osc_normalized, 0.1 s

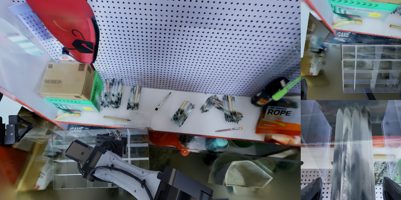R 287 104 75, 67 -12 -74, 15 99 -2, 69. L 266 358 297, 45 -1 -89, 0 -100 1, 98. Camera 108 -30 706, 48 -2 -88, -5 -100 0

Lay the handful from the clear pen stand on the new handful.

[0.000, 0.000, 0.000, 0.000, 0.000, 0.000, -0.38, 0.000, 0.000, 0.000, 0.000, 0.000, 0.000, -1.00]
